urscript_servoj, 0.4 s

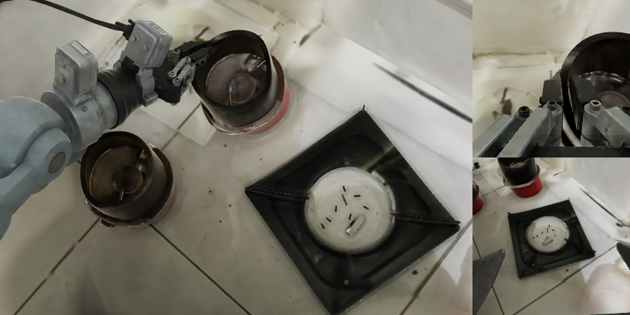R joints -126 54 45 123 20 -8 -21, 246 -244 255, 65 41 -64, 54 -84 0, 101. L joints 63 -73 -9 -75 -12 12 13, 529 82 114, 73 -43 -53, -48 -88 6, 9. Camera 182 -157 861, 25 21 -94, 22 -96 -16
servoj([-2.1976, 0.9377, 0.7833, 2.1470, 0.3420, -0.1451, -0.3581]) # right
rq_move(0) # right
servoj([1.0945, -1.2772, -0.1523, -1.3156, -0.2150, 0.2026, 0.2237]) # left
rq_move(234) # left

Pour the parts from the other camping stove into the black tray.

servoj([1.0856, -1.2863, -0.1481, -1.2929, -0.2250, 0.1923, 0.2193]) # left
rq_move(255) # left
